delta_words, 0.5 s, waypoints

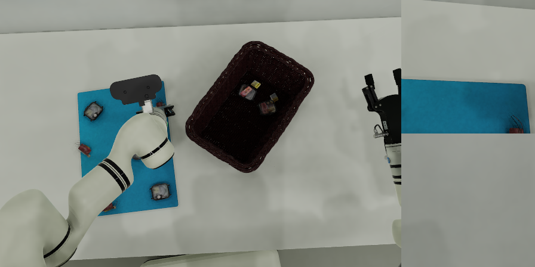R 382 717 314, -21 -21 96, 97 10 23, 60. L -111 879 302, -10 87 49, 98 0 19, 35. Camera 912, 0 96 26, 100 0 0

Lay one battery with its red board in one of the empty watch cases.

L right 6 down 8 away 9 tipaway 0 close 1
